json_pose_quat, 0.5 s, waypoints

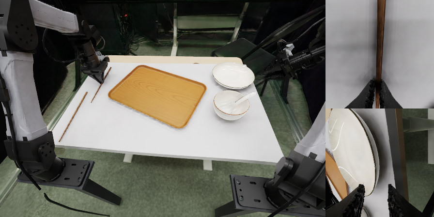R 438 -393 54, 18 69 -70, -19 -68 -71, 29. L 413 325 13, -2 0 -100, 0 -100 0, 9. Camera -98 -54 465, 62 11 -78, 11 -99 -6
{"right": {"position": [0.438, -0.393, 0.054], "rotation": [0.382, -0.915, 0.123, -0.045], "gripper": 0.029}, "left": {"position": [0.413, 0.325, 0.013], "rotation": [0.001, -1.000, -0.002, 0.011], "gripper": 0.009}}

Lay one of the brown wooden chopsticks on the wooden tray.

{"right": {"position": [0.439, -0.393, 0.054], "rotation": [0.382, -0.915, 0.123, -0.046]}, "left": {"position": [0.412, 0.324, 0.009], "rotation": [0.001, -1.000, -0.006, 0.010], "gripper": 0.000}}
